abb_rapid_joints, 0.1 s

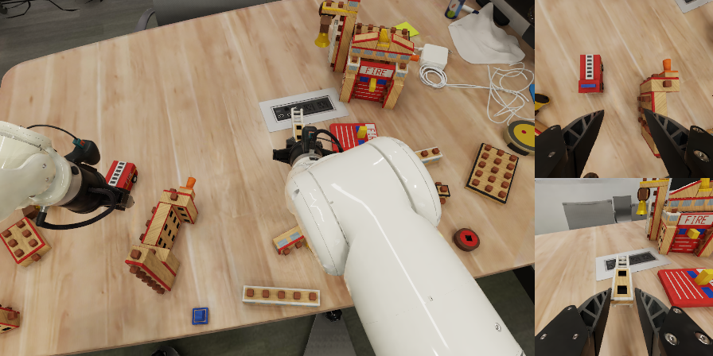R joints 8 -98 -102 -72 -152 -32 5, 646 -248 68, 85 -18 -50, -24 -97 -6, 31. L joints -27 -60 57 -79 -128 39 -2, 537 180 147, 24 -20 -95, -45 -89 7, 61. Camera 171 -46 744, 50 -12 -86, -24 -97 0
T_ROB_R: MoveAbsJ [8.0,-98.5,-101.9,-72.0,-152.1,-32.3,4.9], vmax, fine, tool0;
T_ROB_R: g_MoveTo 30.8;
T_ROB_L: MoveAbsJ [-27.3,-60.3,57.1,-79.0,-127.8,39.4,-1.9], vmax, fine, tool0;
T_ROB_L: g_MoveTo 60.8;

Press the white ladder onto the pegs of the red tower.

T_ROB_R: MoveAbsJ [12.4,-96.5,-95.8,-75.1,-145.4,-30.9,2.9], vmax, fine, tool0;
T_ROB_R: g_MoveTo 0.0;
T_ROB_L: MoveAbsJ [-27.1,-53.6,55.7,-80.7,-125.9,34.4,-10.4], vmax, fine, tool0;
T_ROB_L: g_MoveTo 59.2;
